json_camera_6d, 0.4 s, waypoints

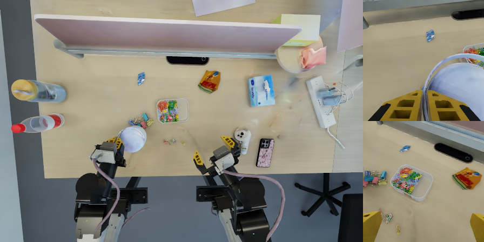R 100 88 527, -43 -75 50, 87 -50 1, 94. L -241 72 569, 8 -86 50, 99 14 8, 3. Camera 762, 6 10 -99
{"right": {"position": [0.100, 0.088, 0.527], "rotation": [-0.244, -0.436, -0.866, 0.867, -0.498, 0.007], "gripper": 0.094}, "left": {"position": [-0.241, 0.072, 0.569], "rotation": [0.144, -0.490, -0.860, 0.986, 0.142, 0.084], "gripper": 0.003}}

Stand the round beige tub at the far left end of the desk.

{"right": {"position": [0.099, 0.087, 0.531], "rotation": [-0.246, -0.445, -0.861, 0.866, -0.500, 0.011], "gripper": 0.094}, "left": {"position": [-0.401, 0.122, 0.577], "rotation": [-0.002, -0.505, -0.863, 0.993, -0.105, 0.059], "gripper": 0.000}}
